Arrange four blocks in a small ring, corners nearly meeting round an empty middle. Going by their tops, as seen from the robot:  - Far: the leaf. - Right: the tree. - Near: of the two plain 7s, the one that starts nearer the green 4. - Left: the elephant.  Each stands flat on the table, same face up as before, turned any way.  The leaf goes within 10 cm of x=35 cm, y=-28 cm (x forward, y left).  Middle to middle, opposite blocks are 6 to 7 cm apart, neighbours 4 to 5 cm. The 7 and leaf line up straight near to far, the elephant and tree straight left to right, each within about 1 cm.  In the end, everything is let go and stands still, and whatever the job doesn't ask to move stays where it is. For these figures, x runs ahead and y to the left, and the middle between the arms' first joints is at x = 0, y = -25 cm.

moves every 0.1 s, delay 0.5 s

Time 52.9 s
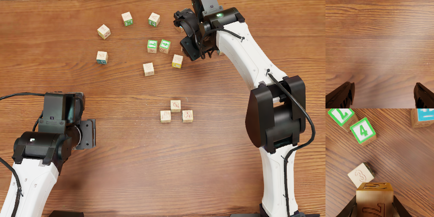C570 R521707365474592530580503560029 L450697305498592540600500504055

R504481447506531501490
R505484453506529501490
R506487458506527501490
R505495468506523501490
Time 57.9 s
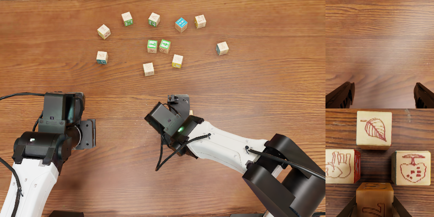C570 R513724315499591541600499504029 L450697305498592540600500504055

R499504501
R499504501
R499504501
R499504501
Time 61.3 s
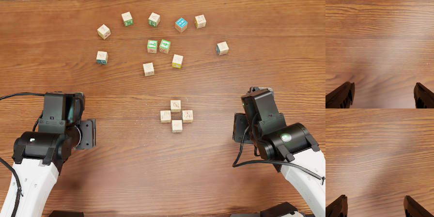C570 R563697310504590544600499493056 L450697305498592540600500504055

R496499501499492503500
R495498501500494503500
R495495501501496503500
R496495501501497503500
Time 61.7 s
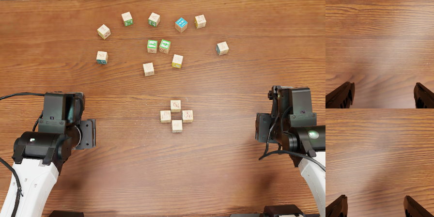C570 R573697310504591541600497497056 L450697305498592540600500504055

R496495501501497503500
R496495501501497503500
R496495501502497503500
R496494501502498504500
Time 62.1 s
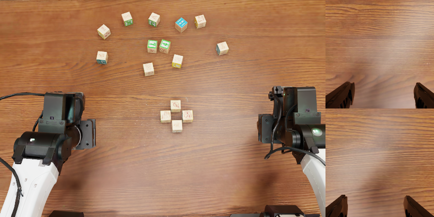C570 R573698309502592540600497501056 L450697305498592540600500504055

R496495501501498504500
R496495501501498503500
R496494501502498503500
R496494501502498503500
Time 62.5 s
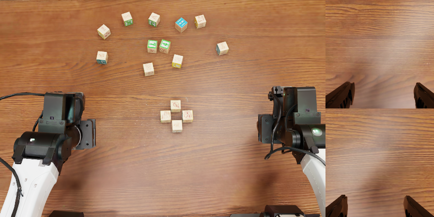C570 R573698309502592540600497502056 L450697305498592540600500504055

R496494501502498503500
R496495501502498503500
R496495501501498503500
R497495501501498503500
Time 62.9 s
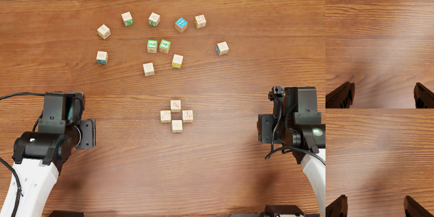C570 R573698309502592540600497502056 L450697305498592540600500504055

R497494501502498502500
R498494501502498502500
R498495501
R497495501
R497495501
R497494501
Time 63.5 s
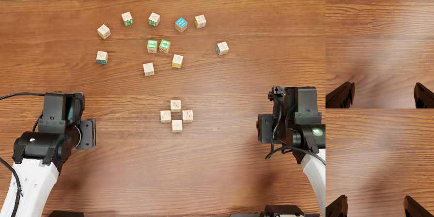C570 R573698309500592540600498503056 L450697305498592540600500504055

R497495501
R498495501
R498495501
R497495501
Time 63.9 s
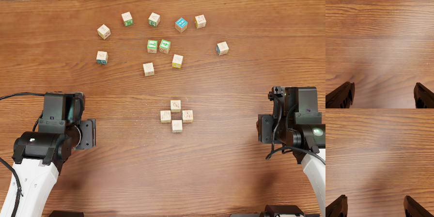C570 R573698309500592540600499503056 L450697305498592540600500504055

R497495501
R498495501
R497495501
R497495501
R497495501
R497495501
R497495501
R498495501
R499495501
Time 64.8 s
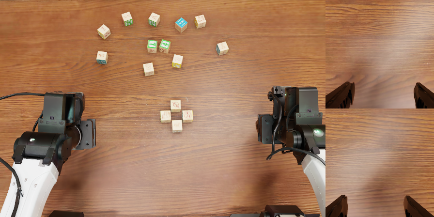C570 R572698309499592540600500504056 L450697305498592540600500504055

done
